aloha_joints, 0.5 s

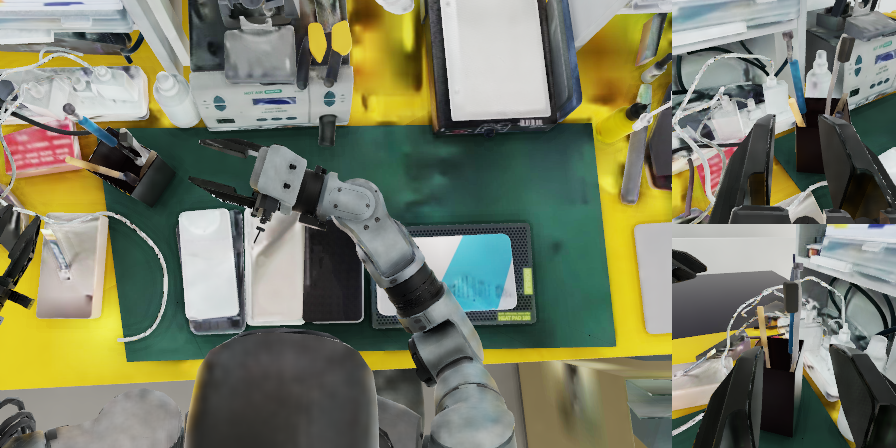R joints -41 -5 25 1 17 13 41, 282 120 166, 24 97 3, 97 -24 -1, 35. L joints -62 124 -126 -14 -101 -69 -40, 210 303 186, 91 -36 -19, -38 -92 -7, 25. Camera 134 -5 854, 12 -3 -99, 3 -100 3
[-1.074, 2.162, -2.208, -0.248, -1.755, -1.207, -0.696, 0.30, -0.715, -0.094, 0.436, 0.012, 0.288, 0.221, 0.713, 0.43]

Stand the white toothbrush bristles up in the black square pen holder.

[-1.073, 2.162, -2.208, -0.248, -1.755, -1.207, -0.696, 0.31, -0.718, -0.093, 0.438, 0.007, 0.290, 0.219, 0.713, 0.44]
